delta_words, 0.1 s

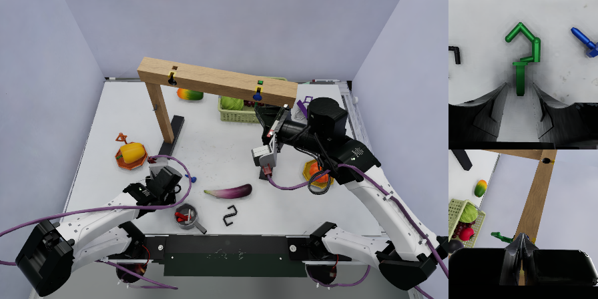R 93 544 434, -83 26 49, -26 -96 7, 0. L -201 920 352, -7 81 58, 99 0 11, 38. Camera 944, 1 86 51, 100 -1 0

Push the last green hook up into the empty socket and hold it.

R right 0 L right 1 down 1 away 2 tipaway 0
